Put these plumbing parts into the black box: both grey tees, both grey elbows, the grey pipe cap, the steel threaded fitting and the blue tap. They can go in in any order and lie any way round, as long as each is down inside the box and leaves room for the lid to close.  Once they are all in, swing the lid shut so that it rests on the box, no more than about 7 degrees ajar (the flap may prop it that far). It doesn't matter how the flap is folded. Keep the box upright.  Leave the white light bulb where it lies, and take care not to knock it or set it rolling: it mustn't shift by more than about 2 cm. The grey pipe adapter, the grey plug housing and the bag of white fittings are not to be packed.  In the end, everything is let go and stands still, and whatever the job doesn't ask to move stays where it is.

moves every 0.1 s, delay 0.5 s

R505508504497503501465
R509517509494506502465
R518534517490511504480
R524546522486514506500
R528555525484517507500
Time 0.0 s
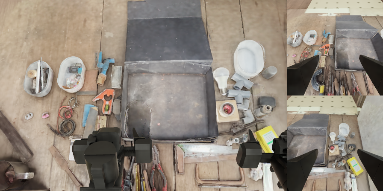C573 R571650271503563578600499497087 L473656274498566575600501502086

R528557527483518507500
R529559527483518506500
R529558528483519505500
R528555526484518504500
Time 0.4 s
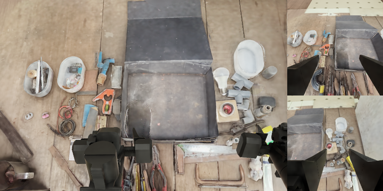C573 R577663277509573568599502484053 L473656274498566575600501502086

R526551524486517504500
R519538517490512503500
R513526512493508502500
R506512506497504501500
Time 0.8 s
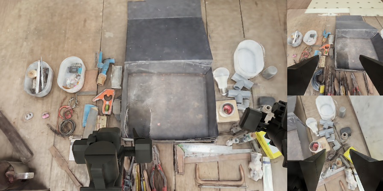C573 R589686287518588545591503458051 L473656274498566575600501502086

R502504502
hold
hold
hold
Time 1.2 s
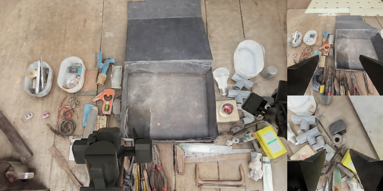C573 R596703294521594527582498442051 L473656274498566575600501502086

R502509506
R504519511499501500500
R505523511
R505522508
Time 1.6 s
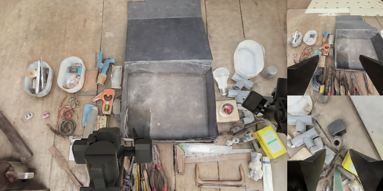C573 R597704295521594525581498441051 L473656274498566575600501502086

R504518505
R503515504
R502510502
R501506502
R500503501499499500460
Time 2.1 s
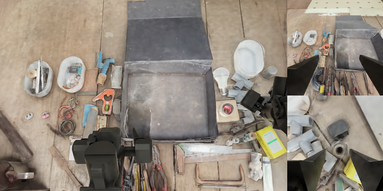C573 R598712298521595525580498441051 L473656274498566575600501502086

R500501500500499500460
R500500500500500500463
R501500500500500500472
R500500501500500500472
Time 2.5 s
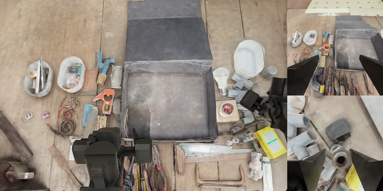C573 R599716299521595524580498440051 L473656274498566575600501502086

R500501500500500500472
hold
hold
hold
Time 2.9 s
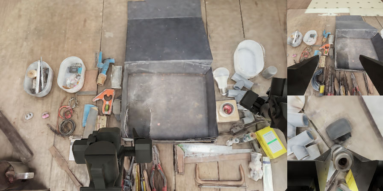C573 R599716299521595524581497441028 L473656274498566575600501502086

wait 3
R499490499502499499490
R498481498504498498490
R493470500509493497490
R489463500514490496490
R471462502508490498490
R456463504501491500490
R445461504497491501490
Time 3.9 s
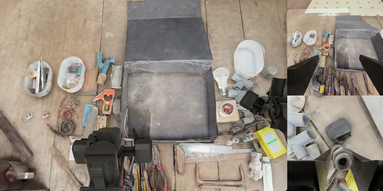C573 R599714299521594526581498442028 L473656274498566575600501502086

R442460504497491501490
R440464505497491501490
R437469505497491500490
R434485505496490500490
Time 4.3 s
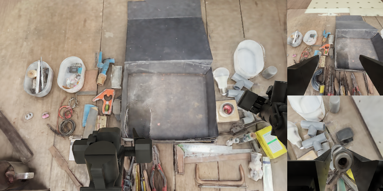C573 R588700300519591538589501454028 L473656274498566575600501502086

R431497505496489500490
R437520504496491500490
R443535504497492500490
R449544504497493499490
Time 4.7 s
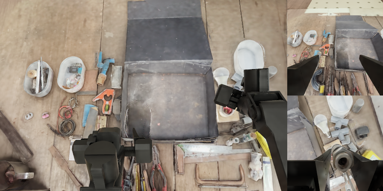C573 R564686302514592536594500466028 L473656274498566575600501502086

R454544504497493499490
R467538503498495500490
R480533503
R493526504
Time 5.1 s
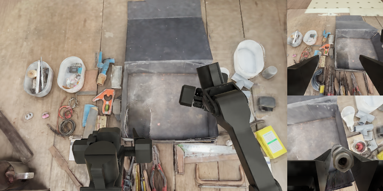C573 R539692304509594533598498479028 L473656274498566575600501502086

R497521503
R500511502500500500525
R501503501500500500525
R501499500500500500523
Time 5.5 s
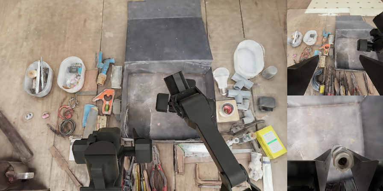C573 R525708305508595530599496486028 L473656274498566575600501502086

hold
hold
hold
hold
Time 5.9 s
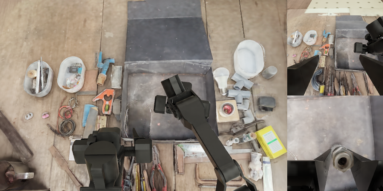C573 R524714305508595530599496486049 L473656274498566575600501502086

R499488498504497501500
R499477496507494502500
R502460493513489504500
R504449491517486506500
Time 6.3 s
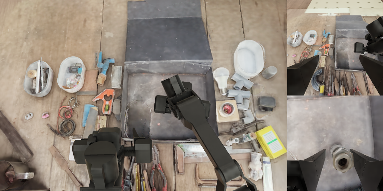C573 R524714305508595530599496486051 L473656274498566575600501502086

R523449492509489502492
R541452493500493497492
R558465493495495495500
R563475493495494495500
R566495494495493495500
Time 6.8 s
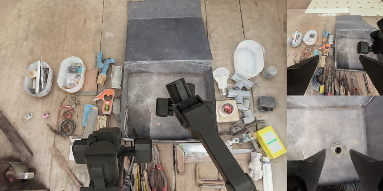C573 R525700303498589545600503499051 L473656274498566575600501502086

R567510494495493496500
R564527494495494497500
R560537495495494498500
R555540495496494498500
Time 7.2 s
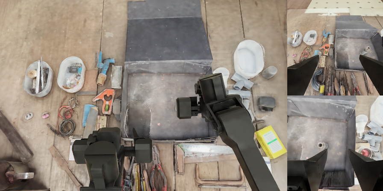C573 R545684301497590542600500508043 L473656274498566575600501502086

R554541495496495498500
R543534495495495499500
R531525497494494500500
R514513499492493502500
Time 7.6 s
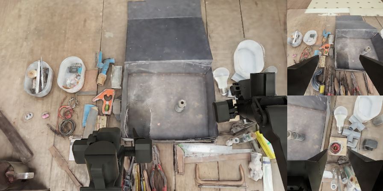C573 R572692298497593536599497516043 L473656274498566575600501502086

R504506499489492504500
R499501500493495503500
R500500499498498501500
R500501501
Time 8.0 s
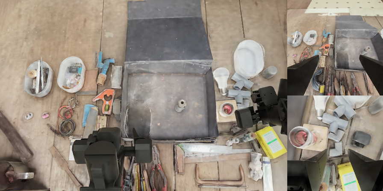C573 R589706296495596529597498524043 L473656274498566575600501502086

hold
hold
hold
R499514502
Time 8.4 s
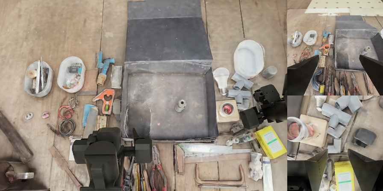C573 R590707296490598520595504531043 L473656274498566575600501502086

R498528504501501500500
R497530504
R496525505
R497519504
R497516503
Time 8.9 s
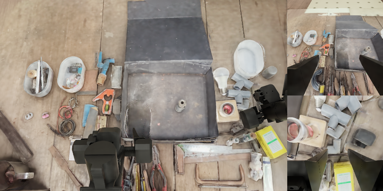C573 R590708296490597520595503531043 L473656274498566575600501502086

R499510502
R499506500
R500503500500500500460
R500502500500500500460
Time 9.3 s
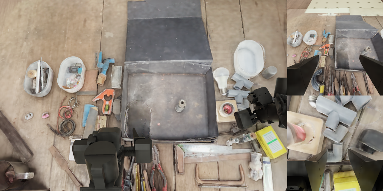C573 R589719298490597521595503531043 L473656274498566575600501502086

R500501500500500500471
R500501499499500500481
R500501499499500500481
R500500500500500500482
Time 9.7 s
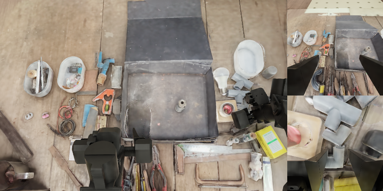C573 R588722299490597521595503531028 L473656274498566575600501502086

hold
hold
hold
hold
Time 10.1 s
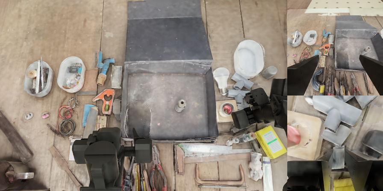C573 R588722299490597521595503531019 L473656274498566575600501502086

R500491499
R501482499
R497468499
R493459498
R476455498500502499490
R461455497499503499490
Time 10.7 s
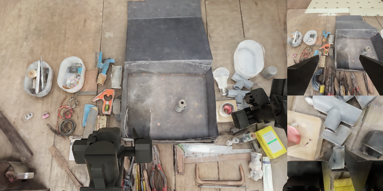C573 R588721298490597521595503531019 L473656274498566575600501502086

R447459497499504500490
R442462496500505500490
R437475496500506500490
R433486496501506500490
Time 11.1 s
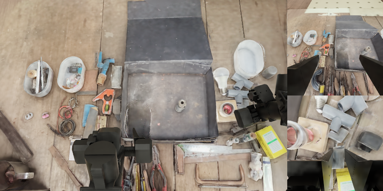C573 R585707298491597521595503530019 L473656274498566575600501502086

R431497496501506500490
R431503496501506500490
R434515497501506501490
R437526497501505501490
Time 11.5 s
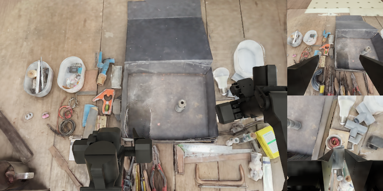C573 R562692297494598520597501523019 L473656274498566575600501502086

R444537497501505501490
R447543496502504501490
R455539497502504501490
R462534498501503501490
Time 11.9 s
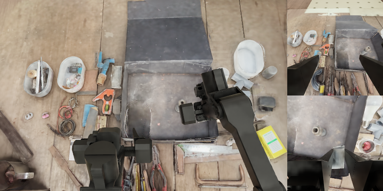C573 R534694295496598522599500516019 L473656274498566575600501502086

R479525500
R491520501
R499511502500501500519
R499504501500500500519
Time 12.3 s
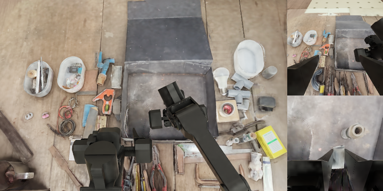C573 R513710293497597524600500510019 L473656274498566575600501502086

R499499501501500501517
hold
hold
hold
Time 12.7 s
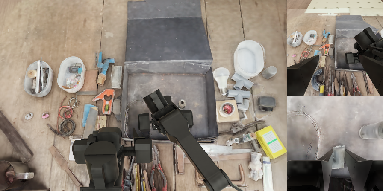C573 R508719293498597524600501508020 L473656274498566575600501502086

hold
R505492500500501500500
R511484501499503500500
R523472503499503500500
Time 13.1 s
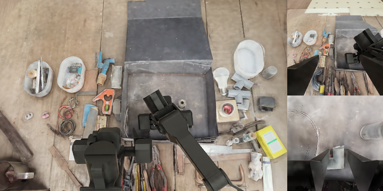C573 R508719293497597525600501508036 L473656274498566575600501502086

R533463505500503500500
R541457507500504500494
R544454508500504501494
R551461508499505501500
R556469508499505501500
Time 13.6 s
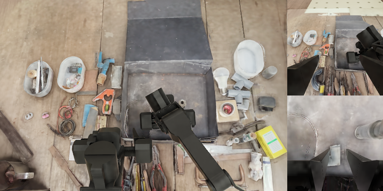C573 R512713293498597524600501504036 L473656274498566575600501502086

R560484509499505501500
R563494510499505501500
R564505510500506501500
R563512510500506500500
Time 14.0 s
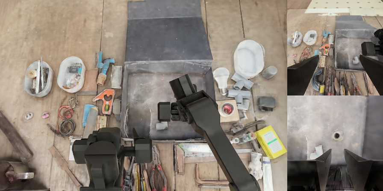C573 R530696297498597524600502498031 L473656274498566575600501502086

R561520509500505500500
R559524509500505501500
R554526508500505501500
R549525508500504501500
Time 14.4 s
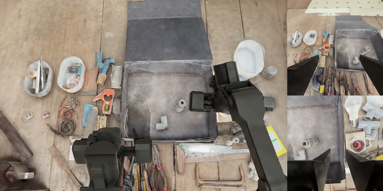C573 R555692301499597522599504490031 L473656274498566575600501502086

R535518506500503501500
R523513505
R510506503
R503502501
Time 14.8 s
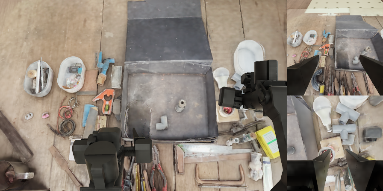C573 R580701304499597522598505482031 L473656274498566575600501502086

hold
hold
hold
hold
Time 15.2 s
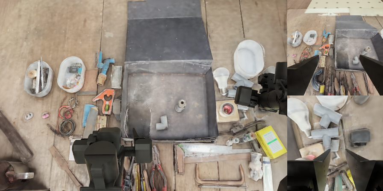C573 R590706306499597522598506479031 L473656274498566575600501502086

R499515504
R499529509
R498529508
R499521505
R499512503
R500510502
R499506501
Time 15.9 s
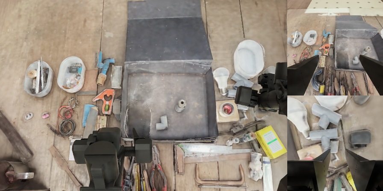C573 R590712307499597523598506480031 L473656274498566575600501502086

R501502500
R503500499
R504500499
R505501498
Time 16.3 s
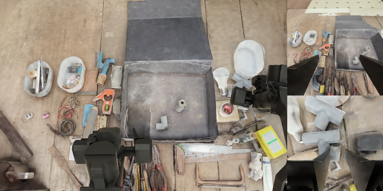C573 R589718309498597523598506480031 L473656274498566575600501502086

R506501497
R504501498
R502500499
hold
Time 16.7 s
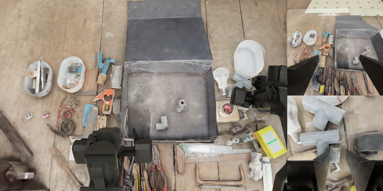C573 R590719308498597522598506480031 L473656274498566575600501502086

hold
hold
hold
R499503502500504499500
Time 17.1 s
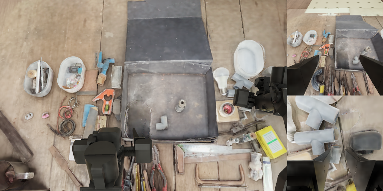C573 R592719308499597522598506479031 L473656274498566575600501502086

R498507502500508500500
R497507501500506500500
R499506501
R500503501499500500469
R500501500500500500469
R500501499500500500479
R501501500500500500479
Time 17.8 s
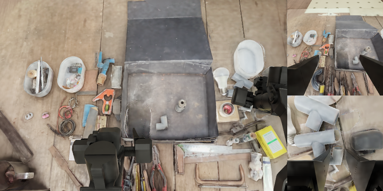C573 R591720308500597523596506473031 L473656274498566575600501502086

R501501500499500500479
hold
hold
hold
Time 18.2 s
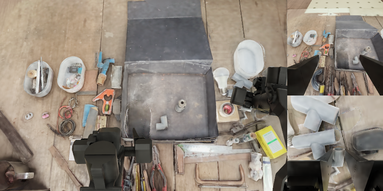C573 R591721308500597523596506473021 L473656274498566575600501502086

hold
R499491499500499500490
R499481498500498500490
R495465496499493500490
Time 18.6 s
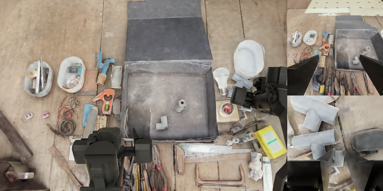C573 R591721308500598522596506473021 L473656274498566575600501502086

R491454495498490500490
R476448492499492500490
R461448488500497500490
R446458489
R438469490500499500490
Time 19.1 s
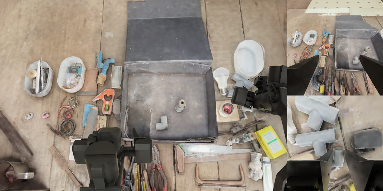C573 R591715308500598521597505476021 L473656274498566575600501502086

R433486490
R431497491
R431505487500499500490
R431508484
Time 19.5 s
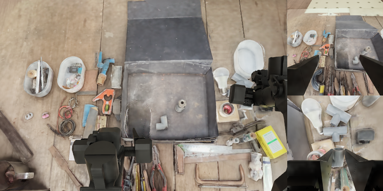C573 R577695304498598520599505484021 L473656274498566575600501502086

R436511482499499500490
R438512481
R456524487499496500490
R471535492499493499490
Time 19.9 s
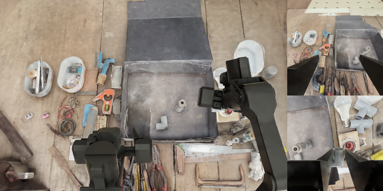C573 R549692300499598519599504485021 L473656274498566575600501502086

R489543499499491499490
R496546501499489499490
R500536502499493499490
R500525502499497499490
